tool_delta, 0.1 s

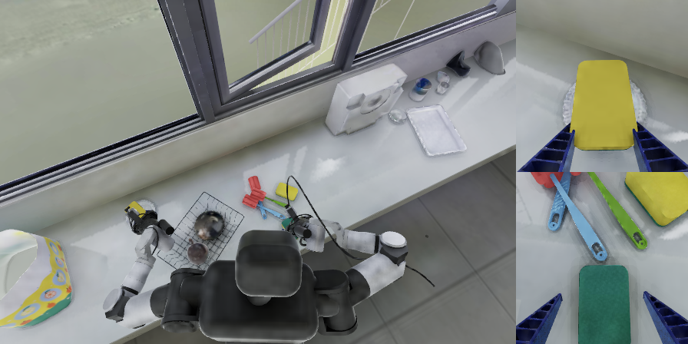R 136 1265 331, -28 86 42, 83 1 55, 95. L -600 1233 365, -64 56 53, 64 -1 77, 57. Camera 1326, -2 90 44, 100 2 0

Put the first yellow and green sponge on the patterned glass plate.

R489501526501499498501 L484500532500497500489
